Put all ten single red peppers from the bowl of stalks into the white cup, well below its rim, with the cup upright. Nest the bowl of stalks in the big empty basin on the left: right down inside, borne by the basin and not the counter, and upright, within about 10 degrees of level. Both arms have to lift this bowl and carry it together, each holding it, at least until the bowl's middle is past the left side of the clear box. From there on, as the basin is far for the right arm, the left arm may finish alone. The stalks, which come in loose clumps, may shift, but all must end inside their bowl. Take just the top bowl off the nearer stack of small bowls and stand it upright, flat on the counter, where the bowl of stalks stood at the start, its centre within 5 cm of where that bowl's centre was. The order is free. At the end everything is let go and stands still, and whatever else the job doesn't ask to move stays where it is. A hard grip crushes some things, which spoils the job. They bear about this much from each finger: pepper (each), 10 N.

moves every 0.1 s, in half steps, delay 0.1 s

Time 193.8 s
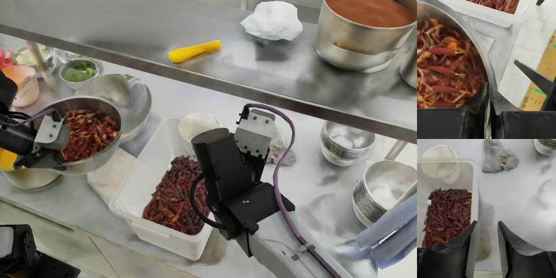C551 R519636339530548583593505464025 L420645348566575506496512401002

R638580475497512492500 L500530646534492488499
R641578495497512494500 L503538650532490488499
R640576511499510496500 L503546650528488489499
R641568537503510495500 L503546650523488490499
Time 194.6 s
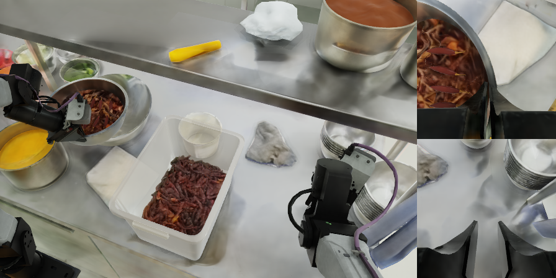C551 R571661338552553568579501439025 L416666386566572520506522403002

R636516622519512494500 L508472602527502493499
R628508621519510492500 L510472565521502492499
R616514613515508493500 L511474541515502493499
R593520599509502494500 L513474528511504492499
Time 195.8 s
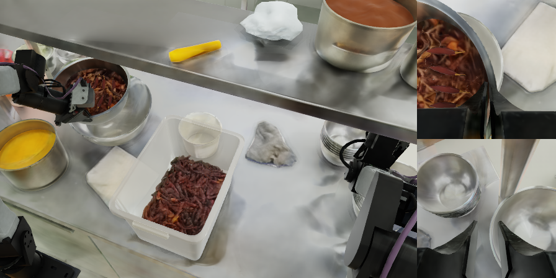C551 R607665370561543567571508430025 L417664400569567528507533406003

R506542501490498500500
R504538501492498499500
R504524499
R504506499
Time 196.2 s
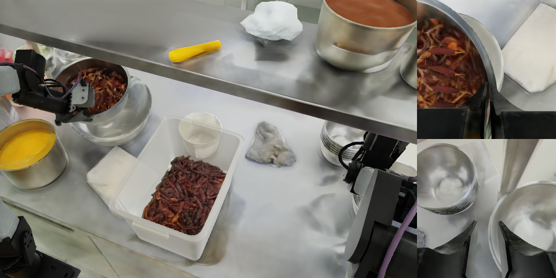C551 R608670370560546565572505431025 L417664400569567528507533406003

R502496502
R500494502
R501494504
R501494504
R501496504
R501496504
R501494504
R501496504
R501496504
R500496502
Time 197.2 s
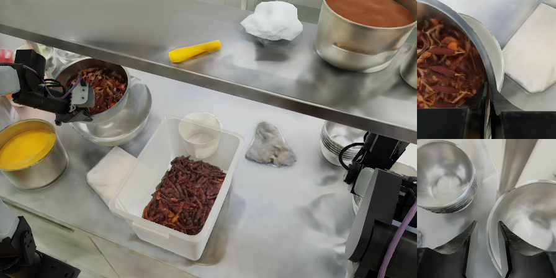C551 R608671370560546565572504431025 L417663400569567528507533406003

hold
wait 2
L504506509
L508514519
L515530536
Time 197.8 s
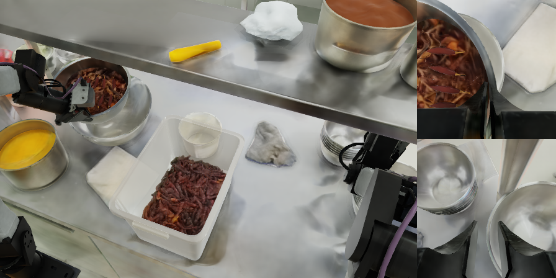C551 R608670370560546566572505431025 L417663401569567528506533406003

L517548548496498501499
L518562554490496500499
L516568552484496501499
L510568545482494503499
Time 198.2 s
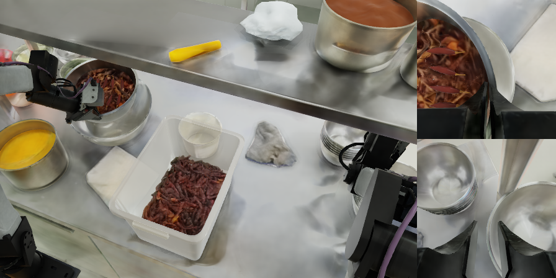C551 R608670370560546566572505431025 L421670408570567526505532405002

L506568535482494503499
L502568520485494505499
L498568511485494505499
L496566503487494504499
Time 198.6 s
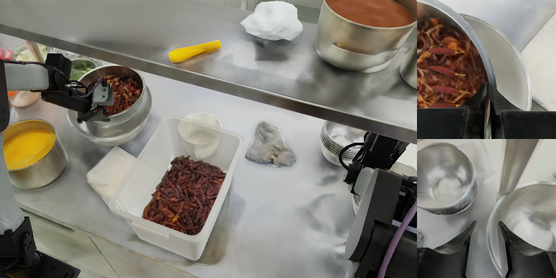C551 R608670370560546566572505431025 L423680414570568522505526403002

L494564501489494504499
L494562501489494504499
L494562501489496506499
L494560499489496506499
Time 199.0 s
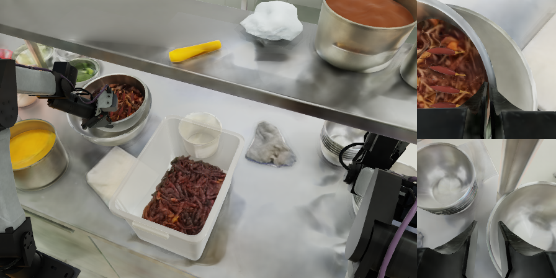C551 R608670370560546566572505431025 L424688415570569519505522403003

L493556497491496506499
L493540495491496506499
L493528493493496505499
L493518493493496505499
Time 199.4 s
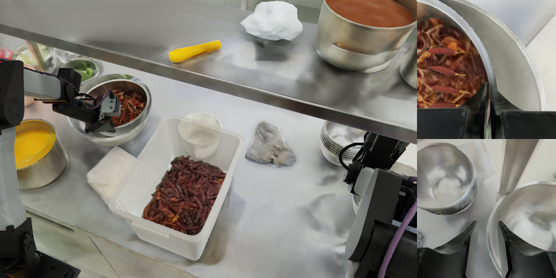C551 R608670370560546566572505431025 L424694416570569518505520402003

L493516493493496505499
L492516491492496503515
L494518489491496504515
L493520485491496504511
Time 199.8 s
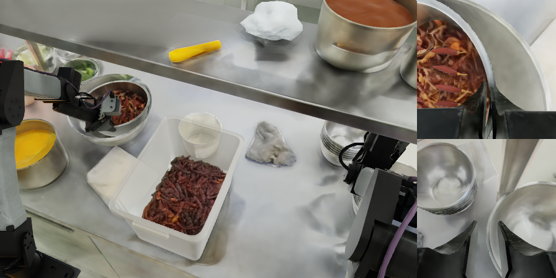C551 R608670370560546566572505431025 L424693418570569520505523403010

L493526473485496505500
L494528467482496503500
L494528469482496503500
L494510465482492503500
